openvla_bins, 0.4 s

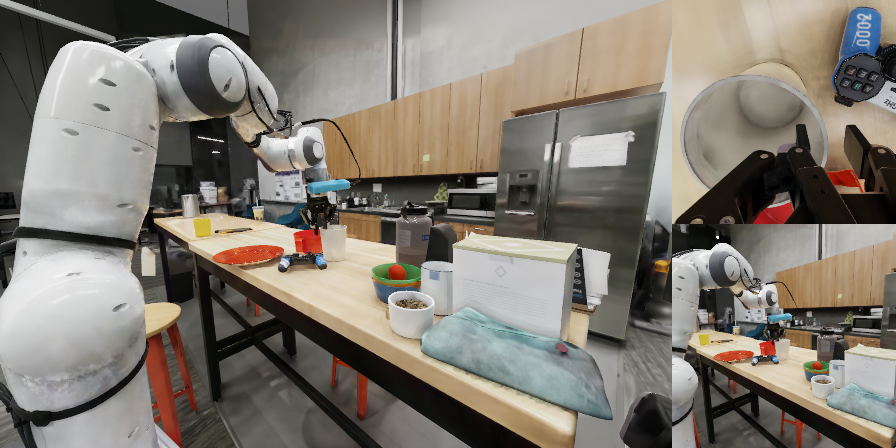R -53 25 894, 10 98 19, -87 18 -46, 33. Camera 269, -4 -99 -15

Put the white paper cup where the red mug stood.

128 128 128 127 128 127 19
